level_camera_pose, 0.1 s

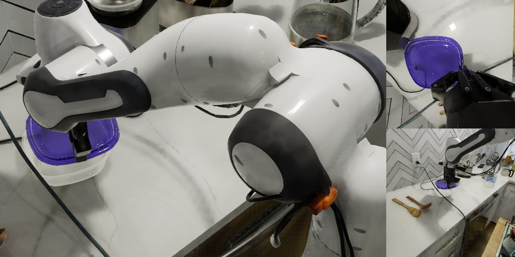R -210 952 832, -1 100 1, 35 2 -94, 10. Camera 1053, 0 73 68, 100 0 0
R447738458499600501535502406010

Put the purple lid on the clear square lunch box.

R445739459500600499533499406000
